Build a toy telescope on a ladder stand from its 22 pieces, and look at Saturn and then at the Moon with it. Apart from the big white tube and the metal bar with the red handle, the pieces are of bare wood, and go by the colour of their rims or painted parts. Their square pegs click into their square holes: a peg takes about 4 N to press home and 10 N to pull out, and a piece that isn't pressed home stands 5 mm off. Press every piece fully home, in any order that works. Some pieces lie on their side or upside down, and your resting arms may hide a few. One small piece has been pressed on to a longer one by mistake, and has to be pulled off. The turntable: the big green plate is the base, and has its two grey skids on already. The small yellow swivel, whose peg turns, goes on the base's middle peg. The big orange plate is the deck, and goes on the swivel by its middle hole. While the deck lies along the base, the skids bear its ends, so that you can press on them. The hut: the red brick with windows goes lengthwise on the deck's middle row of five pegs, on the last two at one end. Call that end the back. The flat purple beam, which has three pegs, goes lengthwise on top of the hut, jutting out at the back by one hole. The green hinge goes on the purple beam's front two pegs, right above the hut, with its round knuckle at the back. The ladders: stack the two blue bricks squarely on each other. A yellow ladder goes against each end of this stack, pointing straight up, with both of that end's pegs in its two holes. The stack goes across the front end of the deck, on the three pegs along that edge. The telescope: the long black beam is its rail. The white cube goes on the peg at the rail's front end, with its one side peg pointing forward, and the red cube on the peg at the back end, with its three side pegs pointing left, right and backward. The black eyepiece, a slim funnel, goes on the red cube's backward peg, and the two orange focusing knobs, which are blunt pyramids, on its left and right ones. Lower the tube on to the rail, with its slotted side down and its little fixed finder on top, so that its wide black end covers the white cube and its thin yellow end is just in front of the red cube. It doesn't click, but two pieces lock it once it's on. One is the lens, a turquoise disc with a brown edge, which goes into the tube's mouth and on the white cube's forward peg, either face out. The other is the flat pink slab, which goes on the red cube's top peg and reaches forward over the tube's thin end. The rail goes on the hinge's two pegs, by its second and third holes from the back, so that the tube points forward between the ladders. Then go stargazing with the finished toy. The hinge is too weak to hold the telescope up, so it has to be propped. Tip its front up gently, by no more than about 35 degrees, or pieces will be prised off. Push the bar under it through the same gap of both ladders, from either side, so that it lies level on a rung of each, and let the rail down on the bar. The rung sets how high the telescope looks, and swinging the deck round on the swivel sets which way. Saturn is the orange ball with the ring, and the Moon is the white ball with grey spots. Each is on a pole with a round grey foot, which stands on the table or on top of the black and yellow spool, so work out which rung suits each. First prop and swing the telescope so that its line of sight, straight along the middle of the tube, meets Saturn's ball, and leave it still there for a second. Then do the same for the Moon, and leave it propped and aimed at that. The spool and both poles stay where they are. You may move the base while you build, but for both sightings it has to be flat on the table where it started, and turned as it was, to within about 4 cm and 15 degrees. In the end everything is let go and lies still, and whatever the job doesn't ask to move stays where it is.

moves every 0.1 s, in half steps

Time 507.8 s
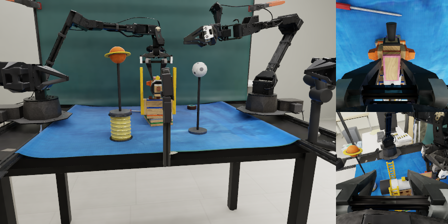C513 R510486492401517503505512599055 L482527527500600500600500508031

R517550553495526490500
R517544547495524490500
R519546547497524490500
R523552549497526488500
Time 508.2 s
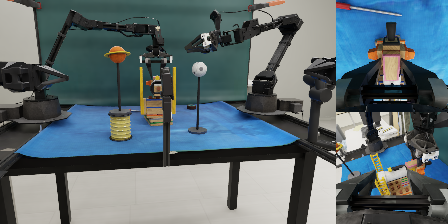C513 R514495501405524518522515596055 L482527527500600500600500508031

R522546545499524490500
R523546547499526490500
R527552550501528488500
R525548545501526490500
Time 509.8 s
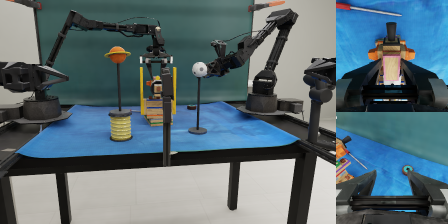C513 R536524534444535575580500560055 L482527527500600500600500508031

R517524549520522501500
R511532559526526505500
R499548562526522505500
R485556555522512505500
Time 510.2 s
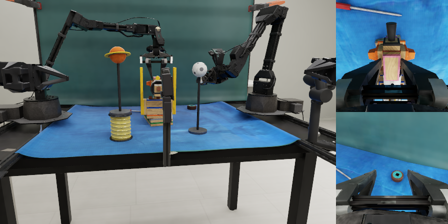C513 R536531543455523586588497547055 L482527527500600500600500508031

R482548539516504503500
R488554535510498501500
R490562533506496500500
R492570540
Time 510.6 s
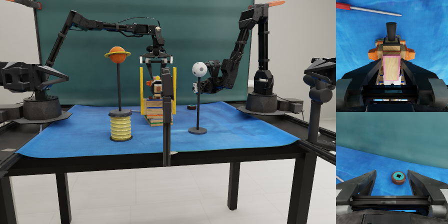C513 R533541548454518587588497547055 L482527527500600500600500508031

R498572536498498498500
R504570532496498498500
R506562528494498498500
R507550524496498498500
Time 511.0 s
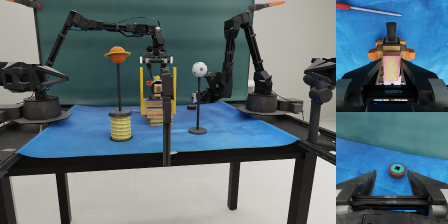C513 R532554553453521586588498548055 L482527527500600500600500508031

R507538522496498500500
R507528518496500500500
R507522516496502500500
R505516514496500500500
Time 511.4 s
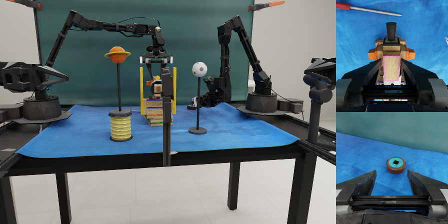C513 R533560556452524585587498549055 L482527527500600500600500508031

R505514514
R505512514498502500500
R507512512498502500500
R505510512496502502500
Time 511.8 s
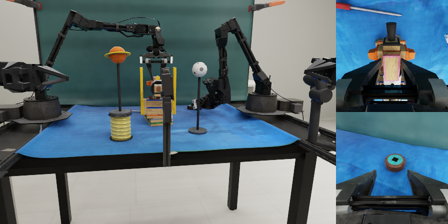C513 R533563557452526584587499550055 L482527527500600500600500508031

R505506512
R506502508
R506498506
R506498504
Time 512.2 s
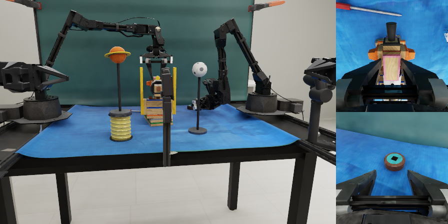C513 R533564558452526584587499550055 L482527527500600500600500508031

R504496504
R506496506
R506496504
R504496504
R502496500
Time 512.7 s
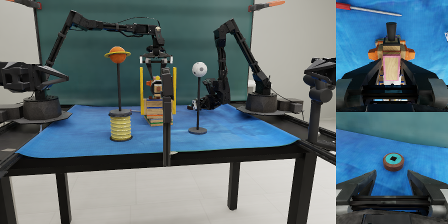C513 R533564558453527584587500549055 L482527527500600500600500508031

hold
hold
hold
hold
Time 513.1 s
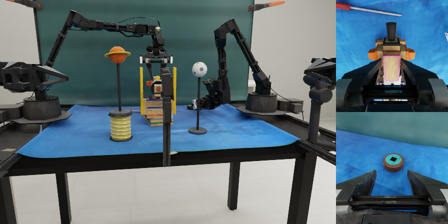C513 R533564558453526584587500549055 L482527527500600500600500508031

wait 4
R495502510500496500500
R493504520502492500500
R497506520
R501508520
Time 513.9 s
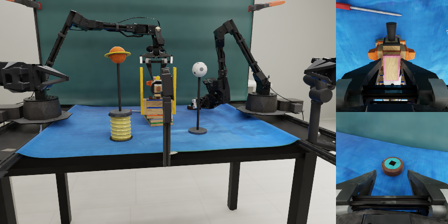C513 R532563561450525583586501551055 L482527527500600500600500508031

R497512514500494496500
R495510516500494498500
R499510512
R497508510
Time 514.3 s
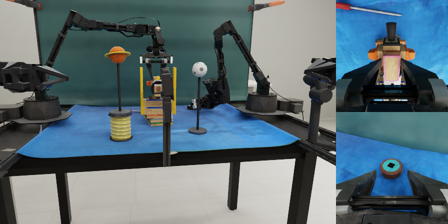C513 R532564563448525582585500553055 L482527527500600500600500508031

R493510510
R489512513
R491510514
R494508508
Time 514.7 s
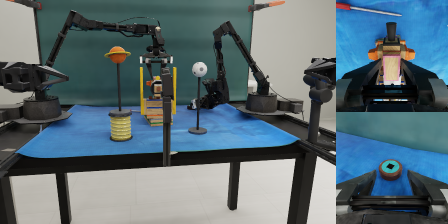C513 R532564565448525582585500553055 L482527527500600500600500508031

R494508502
R496508502
R494508502
R494506502
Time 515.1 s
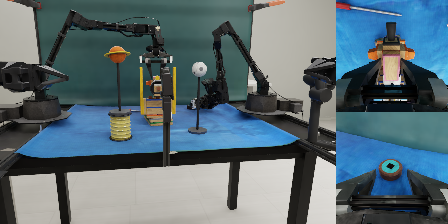C513 R531565565448525582584500554055 L482527527500600500600500508031

R496506500
hold
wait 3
R500500502
R496500506500498498500
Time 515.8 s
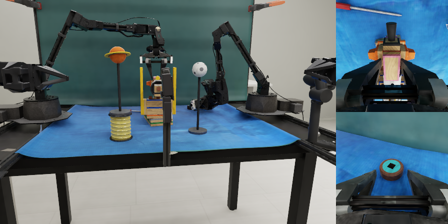C513 R531566565448526581584499554055 L482527527500600500600500508031

R496500508
R495498510
R494498508
R492500508
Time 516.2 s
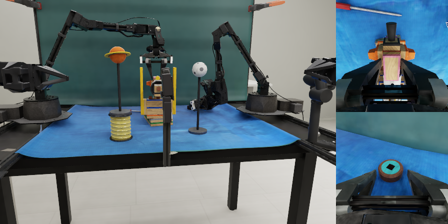C513 R530566567448526581584499554055 L482527527500600500600500508031

R489500509
R491500512
R493502512
R491504510
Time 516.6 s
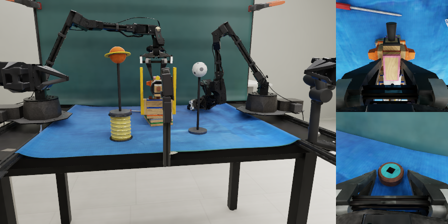C513 R529566569448526581584499554055 L482527527500600500600500508031

R491504510
R491504510
R494502508
R496500504
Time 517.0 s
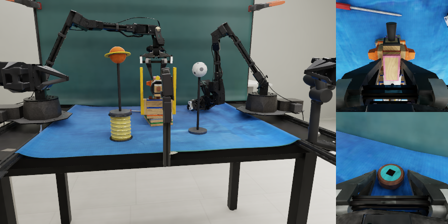C513 R528567570448526581584499554055 L482527527500600500600500508031

hold
hold
R498498500502500500485
R498498500502500500485
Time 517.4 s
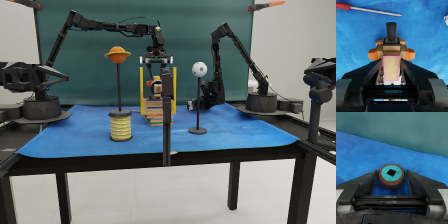C513 R528567570448526581584499554050 L482527527500600500600500508031

R500500500500500500490
R500498500500500500490
R500498500500500500490
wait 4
R500494500
R500488500
R500482500
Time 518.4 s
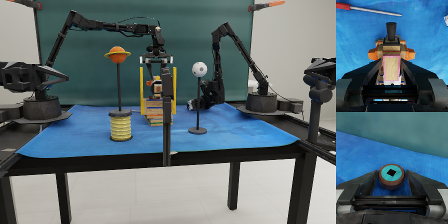C513 R527566570448526581584498554050 L482527527500600500600500508031

R500480500
R502480500
R504480500
R504478500
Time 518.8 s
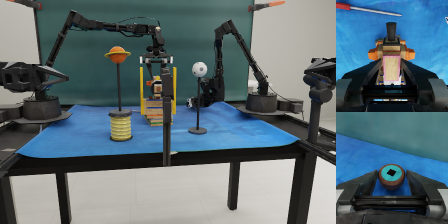C513 R527563570448526581584499555050 L482527527500600500600500508031

R504474500
R500468496498498496490
R498462492496496492490
R491460479491488483490
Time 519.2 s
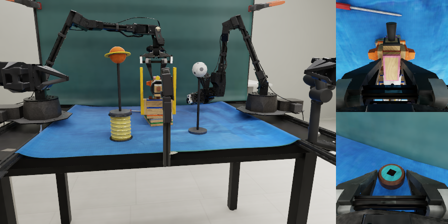C513 R526557570447529580582495556050 L482527527500600500600500508031

R486458467487482477490
R481462453485474477490
R475468443483468479490
R468474434485462481490
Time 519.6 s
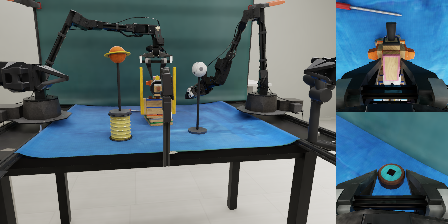C513 R523551562441544568571489569050 L482527527500600500600500508031

R464474430485460485490
R458474428487458489490
R452468429488458491490
R452468429490456491490
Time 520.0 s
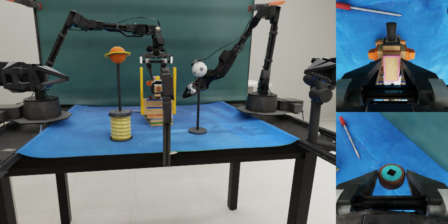C513 R517547551431554548552490585050 L482527527500600500600500508031

R454466429492456492490
R460466434495456490490
R466468436497456488490
R475468443501458484490
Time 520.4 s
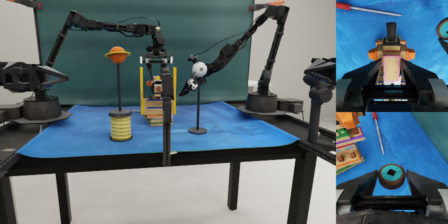C513 R512543539426562527527491596050 L482527527500600500600500508031

R481468449503460480490
R486464459507464476490
R490460465509468474490
R495460476516470473490
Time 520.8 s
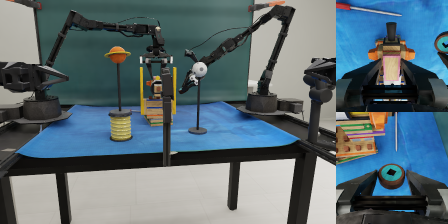C513 R512538532433573514504485599050 L482527527500600500600500508031

R495458482515474475490
R495460486513480477490
R495462486511484479490
R493460486509486480490
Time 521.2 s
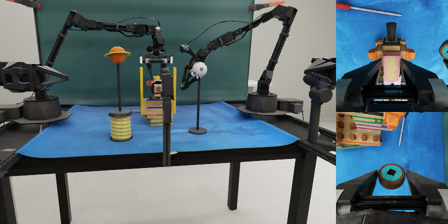C513 R513533530444582512488478597050 L482527527500600500600500508031

R493460484507486482490
R491460479505486482490
R491460475505484482490
R490462469503484482490
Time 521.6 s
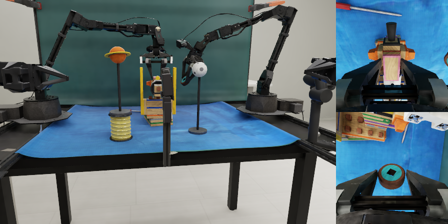C513 R514528527454588510478477595050 L482527527500600500600500508031

R490464463503482480490
R487472473501488488490
R489484483500494496490
R488492495
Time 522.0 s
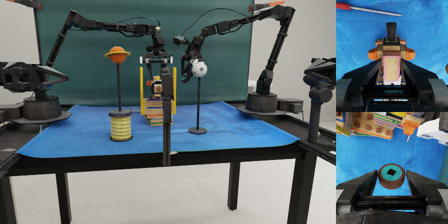C513 R514524524460591508470478593050 L482527527500600500600500508031

R488494495
R488494495
R488494497
R490494495
